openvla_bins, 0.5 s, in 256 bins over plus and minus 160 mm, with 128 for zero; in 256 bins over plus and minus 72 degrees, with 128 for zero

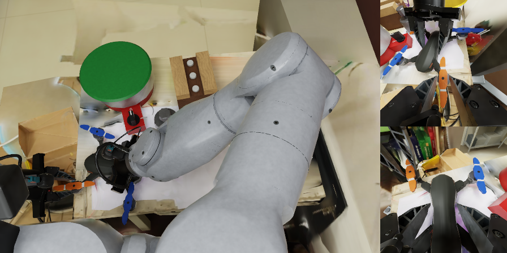R -194 104 914, -55 19 81, 28 -87 39, 56. L -291 146 876, 58 14 80, 13 96 -26, 27. Camera 876, -7 -43 -90

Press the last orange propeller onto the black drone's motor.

127 130 128 128 128 128 229 116 116 100 128 129 129 149
